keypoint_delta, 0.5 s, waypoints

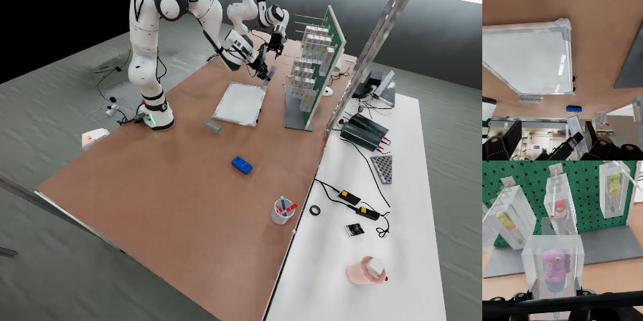R 216 651 1175, 76 65 1, -15 19 -97, 46. L 245 648 1430, -27 55 -79, 94 -1 -33, 76. Camera 876, 4 80 60, 100 -6 0

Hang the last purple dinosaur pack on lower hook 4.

R493511433496507444508486520 L514476517487504501493526533
